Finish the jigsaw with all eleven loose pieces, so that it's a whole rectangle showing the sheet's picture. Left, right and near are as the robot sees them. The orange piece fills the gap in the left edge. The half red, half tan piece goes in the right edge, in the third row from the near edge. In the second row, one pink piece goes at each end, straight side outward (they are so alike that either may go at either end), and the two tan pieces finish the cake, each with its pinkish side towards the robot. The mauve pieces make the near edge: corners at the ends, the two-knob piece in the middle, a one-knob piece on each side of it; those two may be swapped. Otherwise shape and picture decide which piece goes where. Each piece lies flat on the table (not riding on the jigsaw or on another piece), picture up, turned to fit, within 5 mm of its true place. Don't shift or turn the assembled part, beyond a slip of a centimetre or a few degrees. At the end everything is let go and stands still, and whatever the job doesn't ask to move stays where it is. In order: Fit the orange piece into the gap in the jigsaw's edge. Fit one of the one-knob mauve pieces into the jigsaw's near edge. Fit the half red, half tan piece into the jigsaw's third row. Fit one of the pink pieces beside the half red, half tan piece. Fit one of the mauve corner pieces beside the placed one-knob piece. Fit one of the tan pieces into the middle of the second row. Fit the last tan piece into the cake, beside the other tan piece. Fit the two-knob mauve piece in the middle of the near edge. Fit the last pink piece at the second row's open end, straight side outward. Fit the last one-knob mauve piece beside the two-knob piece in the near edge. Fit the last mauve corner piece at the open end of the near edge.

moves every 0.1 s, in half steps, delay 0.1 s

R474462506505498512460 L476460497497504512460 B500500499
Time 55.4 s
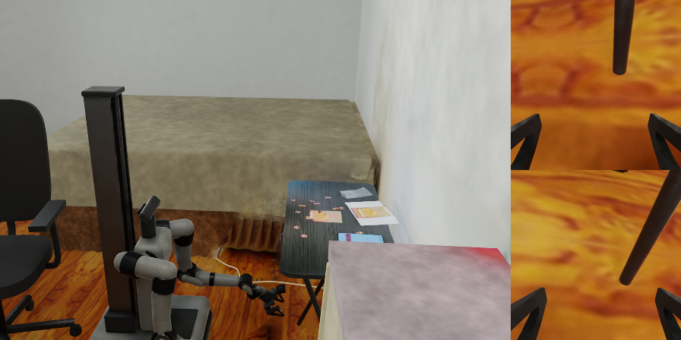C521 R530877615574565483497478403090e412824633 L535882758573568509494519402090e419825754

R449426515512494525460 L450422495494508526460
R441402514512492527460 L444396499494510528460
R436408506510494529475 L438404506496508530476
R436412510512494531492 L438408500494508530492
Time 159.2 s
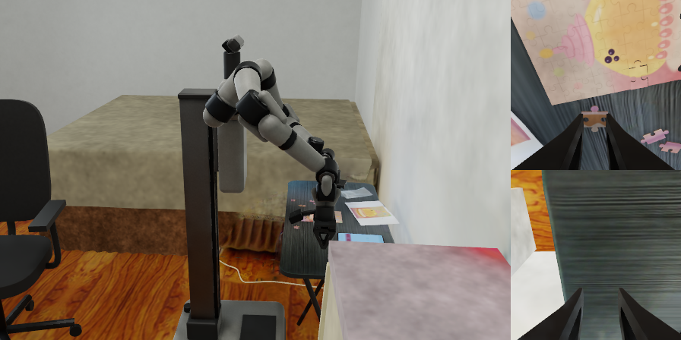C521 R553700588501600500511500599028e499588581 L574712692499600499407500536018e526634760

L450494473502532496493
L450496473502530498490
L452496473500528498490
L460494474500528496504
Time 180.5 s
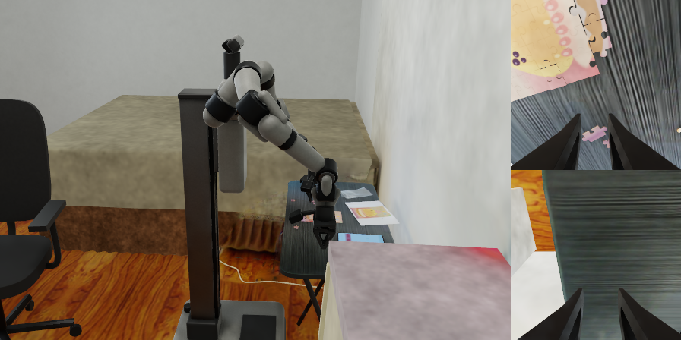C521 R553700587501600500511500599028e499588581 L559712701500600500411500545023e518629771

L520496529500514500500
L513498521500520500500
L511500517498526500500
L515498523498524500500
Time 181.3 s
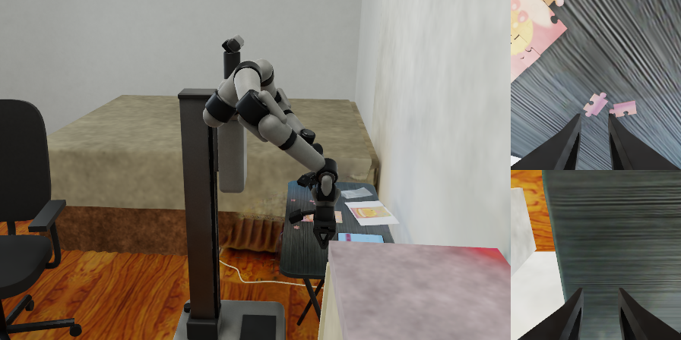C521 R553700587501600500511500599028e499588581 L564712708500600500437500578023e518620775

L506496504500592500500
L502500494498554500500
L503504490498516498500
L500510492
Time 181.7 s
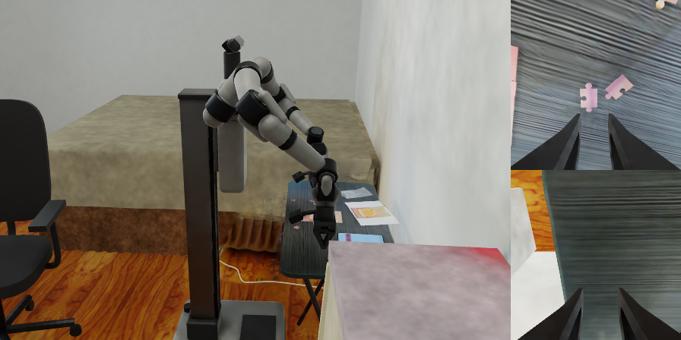C521 R553700587501600500511500599028e499588581 L565712710501600501480499598023e522617774

L496514492
L496518496
L496516494
L496508492
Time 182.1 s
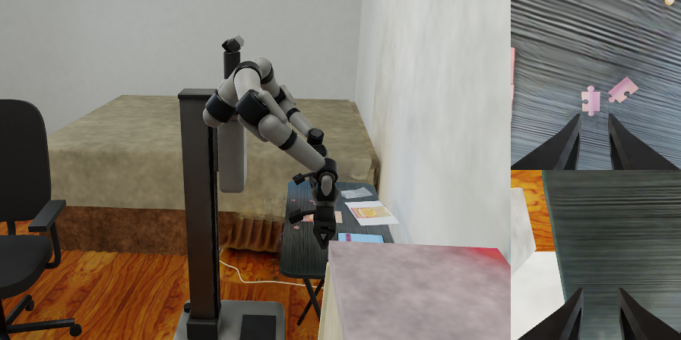C521 R553700587501600500511500599028e499588581 L565714710502600501480499598023e522618774

L496502494
L496502494
L498502494
L496500496
L496500496
L496500496
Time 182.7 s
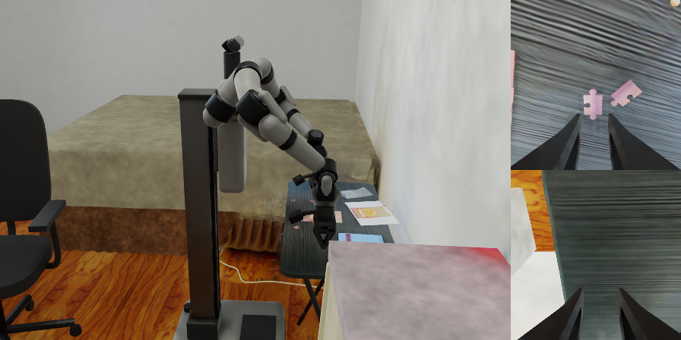C521 R553700587501600500511500599028e499588581 L565715709502600500480500598023e522619773

L496500498
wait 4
L498504498
L498510498
L498510498
L500508500
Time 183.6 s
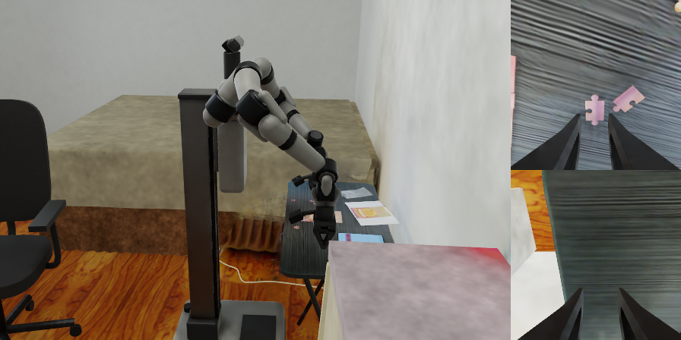C521 R553700587501600500511500599028e499588581 L564716709501600500481500598023e522619773

L502506500
L502504500
L502504498
hold
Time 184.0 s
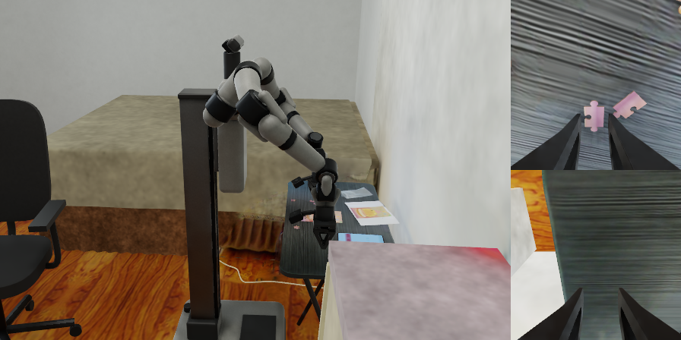C521 R553700587501600500511500599028e499588581 L564718709501600500480500598023e522620773

L502502500
hold
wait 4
L502502500500500500486
L502502500500500500486
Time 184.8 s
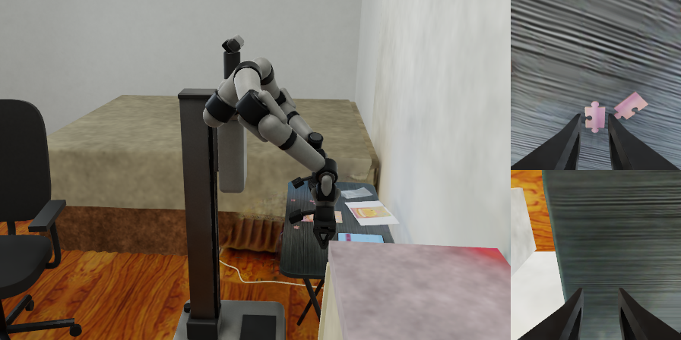C521 R553700588501600500511500599028e499588581 L564718708501600500481500598019e522620772

L500502502500500500493
L500502502500500500495
hold
hold
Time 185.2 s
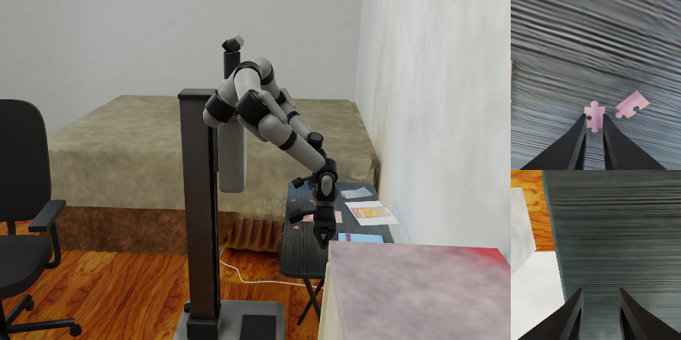C521 R553700588501600500511500599028e499588581 L565718708501600500481501598013e522620773

L500496502
L500492502
L500478500
L500468502
L500474502
L502486506
L500494506
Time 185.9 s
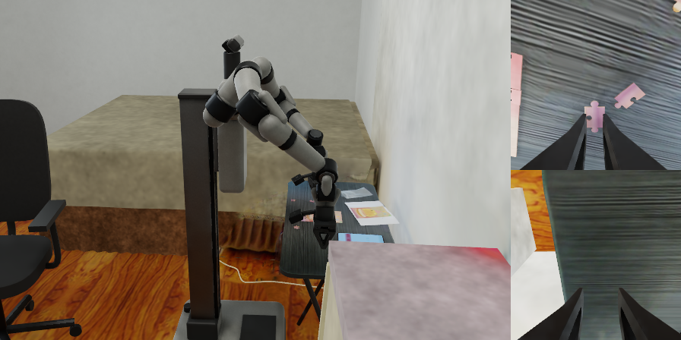C521 R553700588501600500511500599028e499588581 L565715708502600499481501598013e522618773

L498496502
L498496500
L500496500
L500496500
L502496500
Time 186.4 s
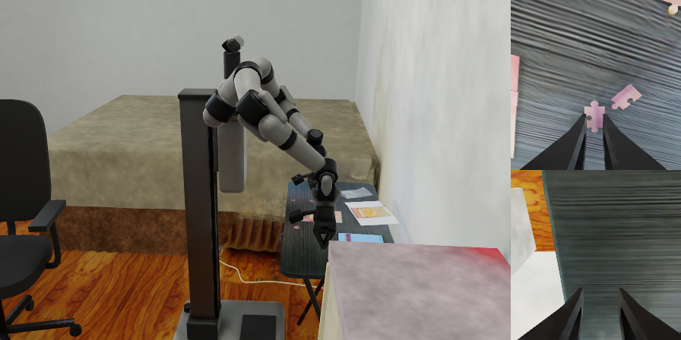C521 R553700588501600500511500599028e499588581 L564715709501600500481501598013e522618774

L502496500
hold
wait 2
L487492481500482500490
L474484461500466500490
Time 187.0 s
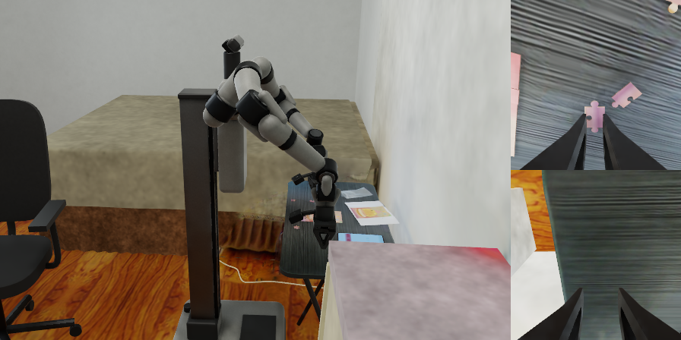C521 R553700588501600500511500599028e499588581 L565714708502600500478500598013e522618773

L458486440498466502504
L452494439498472504500
L456494436498474502490
L458496432498474500490
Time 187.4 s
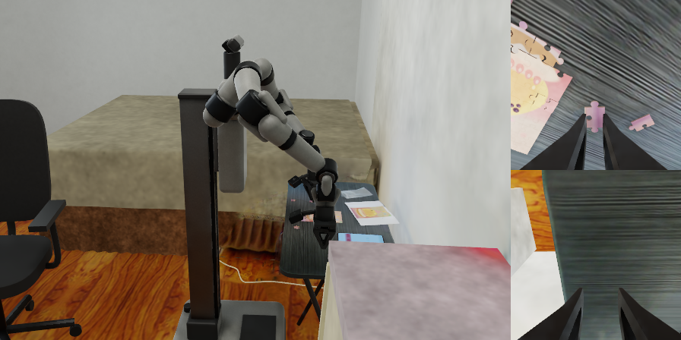C521 R553700588501600500511500599028e499588581 L558711699501600501455500590013e520622772

L464500436498476498490
L467500444498480500504
L478500461498486500490
L486498467498482498500
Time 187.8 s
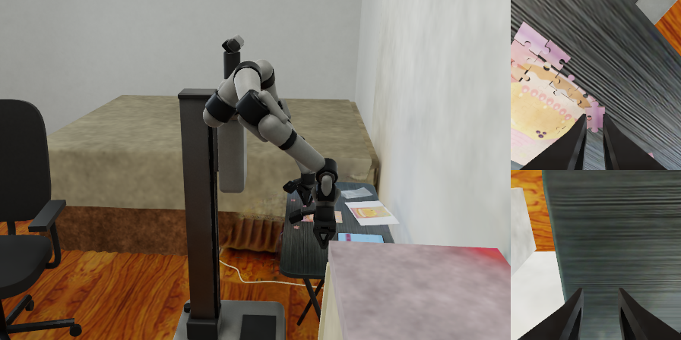C521 R553700588501600500511500599028e499588581 L550711688500600500441500581013e520630768

L486500471500478498490
L482498469500480500490
L489498477498486500490
L497498486498456498490
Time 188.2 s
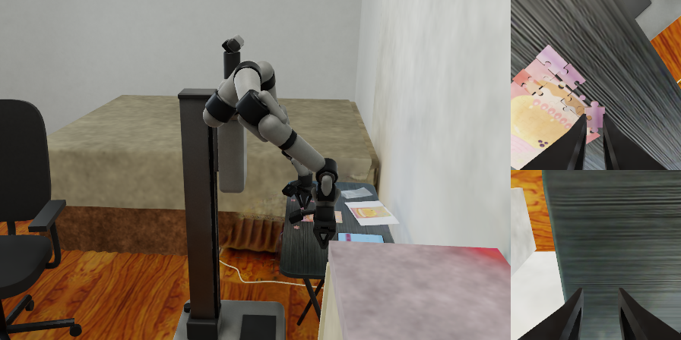C521 R553700588501600500511500599028e499588581 L547712683500600501430499572013e519636764

L502498494500424496490
L493500488498412498490e503538454
L493500486496412500490e513532445
L506500492498450498490
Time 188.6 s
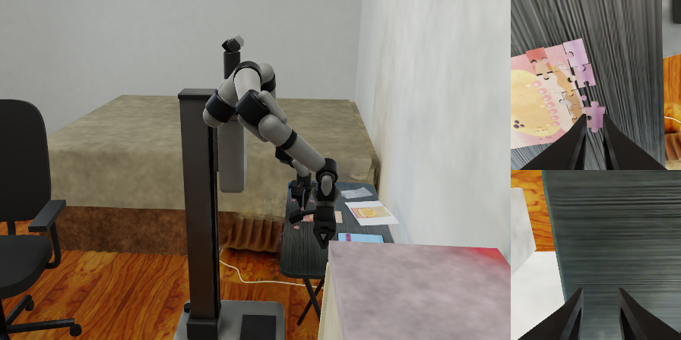C521 R553700588501600500511500599028e499588581 L546712683500600501403499526013e518642758

L507500490498488498490
L504508496
L506514498
L508516498
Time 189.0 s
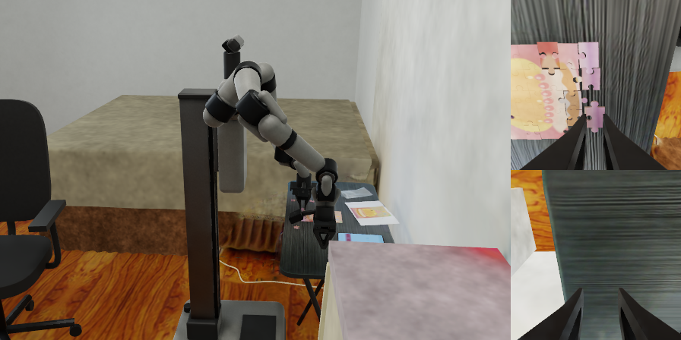C521 R553700588501600500511500599028e499588581 L546712682499600500401499512013e519644754

L508516498500500496504
L506508496500500496490
L504502494
L506498496
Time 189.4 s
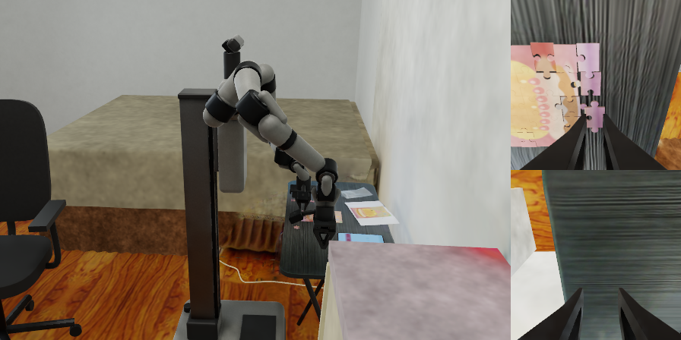C521 R553700588501600500511500599028e499588581 L546715682500600500401500511013e517646754

L508498498498502498504
L506500498500502498490
L506500500e506494500
L504498498500500498504
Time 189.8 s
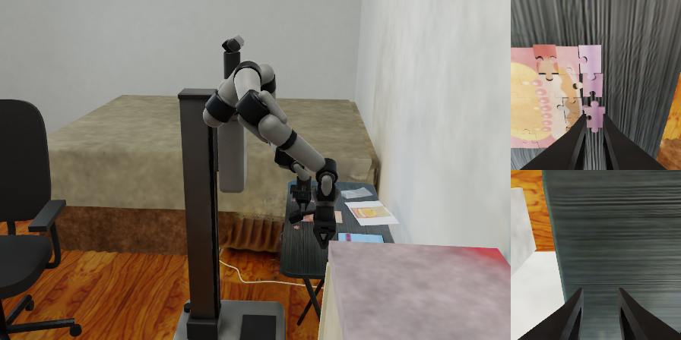C521 R553700588501600500511500599028e499588581 L547715682500600500401500512013e517646754

L502498498
L500500500500500500490
hold
L502502500500500500508
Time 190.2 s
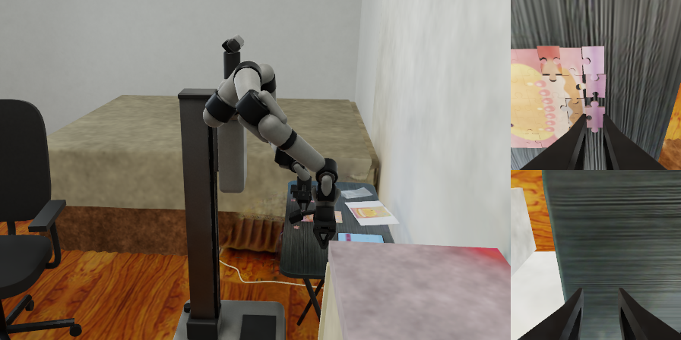C521 R553700588501600500511500599028e499588581 L547715682501600500401501512013e518646754

L500504500
L498506498
L500508498
L500506498
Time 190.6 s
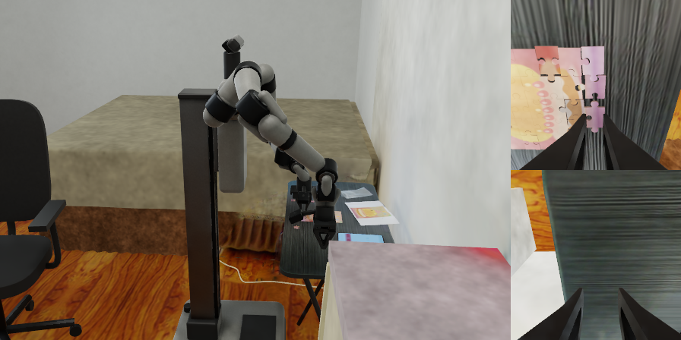C521 R553700588501600500511500599028e499588581 L547716682501600500401501512013e518646754

L500504498
hold
hold
hold
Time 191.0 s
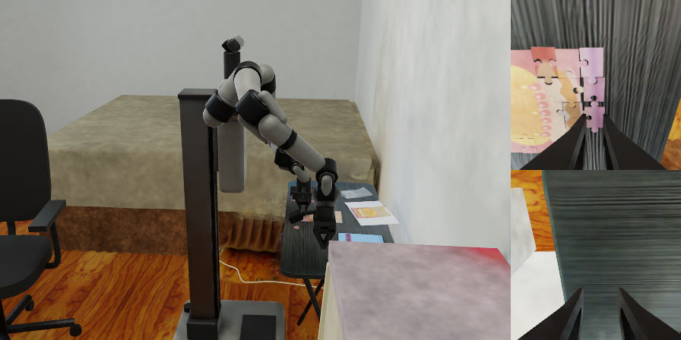C521 R553700588501600500511500599028e499588581 L547717682501600500401501512013e517647753

hold
hold
hold
hold
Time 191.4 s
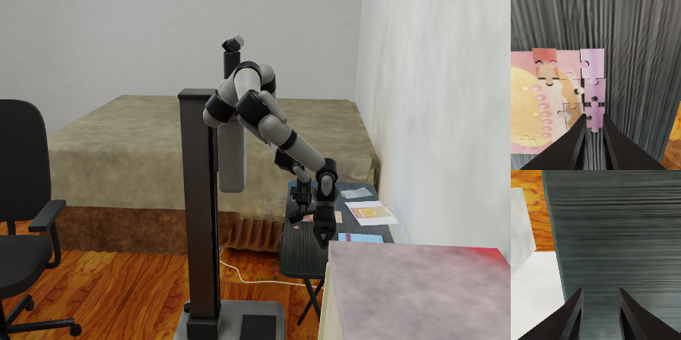C521 R553700588501600500511500599028e499588581 L547717682501600500401501512013e517647753

L500498500500500500514
L500498500500500500509
hold
hold
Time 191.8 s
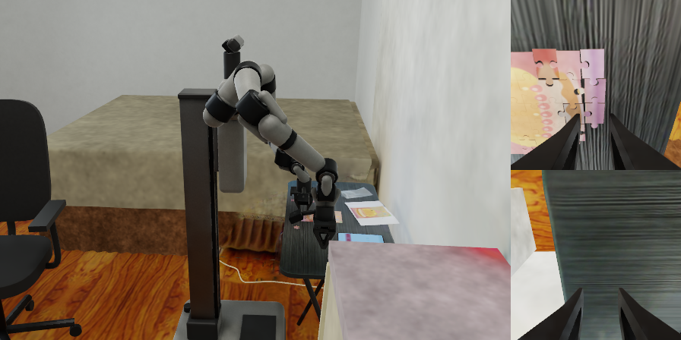C521 R553700588501600500511500599028e499588581 L547717682501600500401501512023e517647753

hold
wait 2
L500488500
L500476500
L500480502
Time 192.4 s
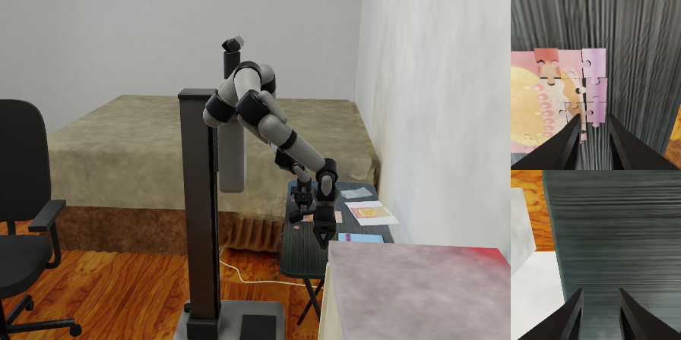C521 R553700588501600500511500599028e499588581 L547716682501600500401501512023e517646753

L498490502
L496498504
L496500504
L496500504
L496498504
L496498504
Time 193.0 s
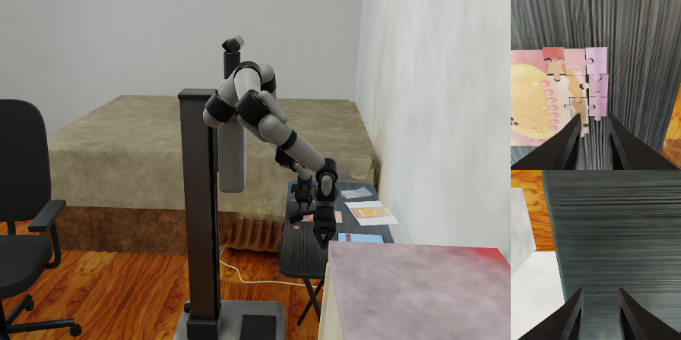C521 R553700588501600500511500599028e499588581 L547714682501600500401501512023e519645754

hold
hold
hold
L495494480500496500515
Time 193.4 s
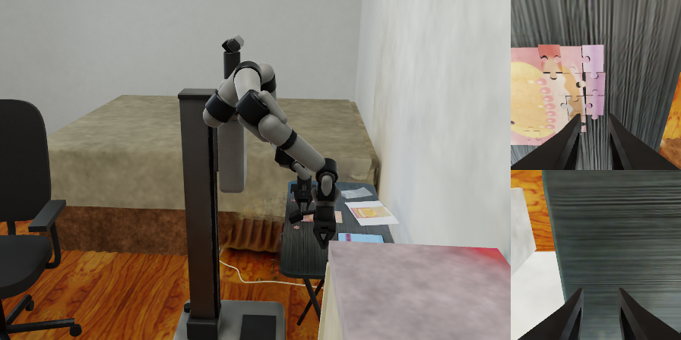C521 R553700588501600500511500599028e499588581 L547714682500600500401500512023e519645753

L488490459500492500515
L484488433498494498508
L484488425498496498500
L486490433498496498500
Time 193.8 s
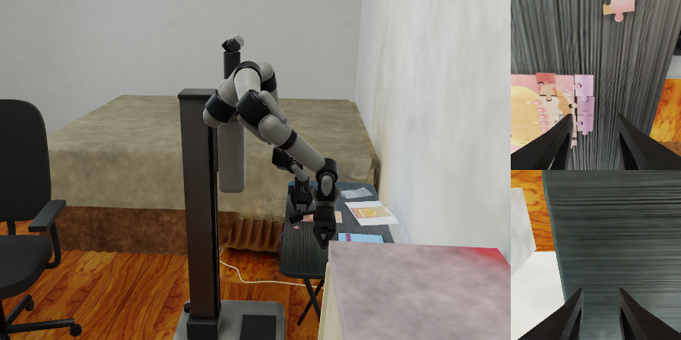C521 R553700588501600500511500599028e499588581 L543713674500600501400500507037e522646746

L488490435498496498500
L478500437498494502500
R502496500 L481496443498494502500
R508492508 L495484458496496498500
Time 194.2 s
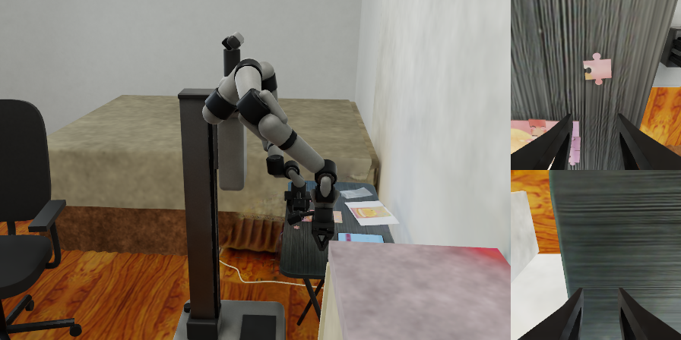C521 R551701586500600499511501599028e500587581 L540714663500600501400500505037e520650734

R508498502 L494490468498494500500
R502504502 L495500476502492500500
L490494473500494500500
L499488478
